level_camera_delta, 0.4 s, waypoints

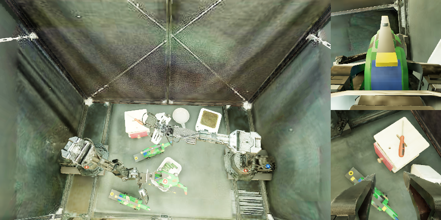R -81 972 349, -63 71 32, 42 -4 91, 44. L 6 1061 114, 100 7 -5, -7 99 14, 52. Camera 1244, 0 90 43, 100 0 0

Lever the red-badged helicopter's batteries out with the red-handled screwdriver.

R466529542502508508499 L497511497552505500459
